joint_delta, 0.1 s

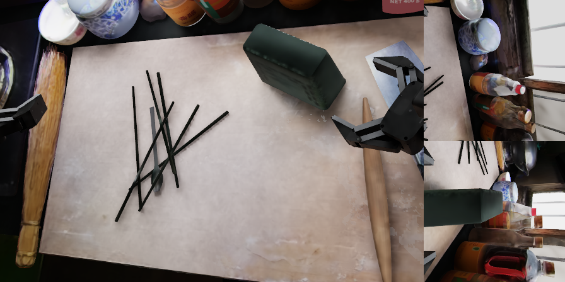R joints 11 -24 13 -81 -13 -17 45, 386 -133 95, 53 82 -21, 84 -54 0, 94. L joints 23 8 25 -151 -12 71 -51, 351 329 255, 76 -24 -60, -26 -96 5, 107. Camera 144 -195 735, 23 39 -89, 9 -92 -37

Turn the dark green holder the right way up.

R477523516524520496488493
